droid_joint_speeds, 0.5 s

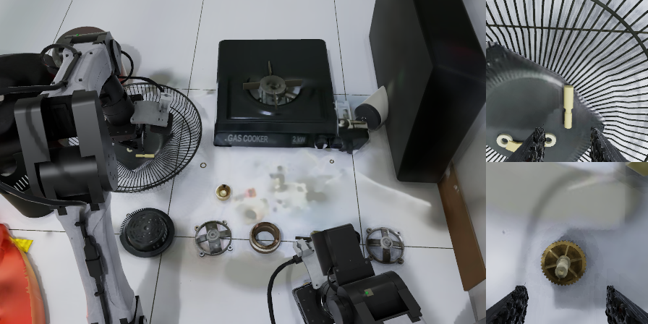R joints 23 39 23 -56 -1 -7, 130 -121 42, 28 14 -95, 50 -87 2, 55. L joints 16 124 104 -71 10 99, 402 265 66, 2 -17 -99, -99 -10 0, 32. Camera -96 -17 779, 55 7 -83, 12 -99 0

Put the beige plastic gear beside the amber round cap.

[0.01, 0.10, -0.11, 0.22, 0.00, 0.01, 0.41, 0.00, 0.00, 0.00, 0.00, 0.00, 0.00, 0.66]
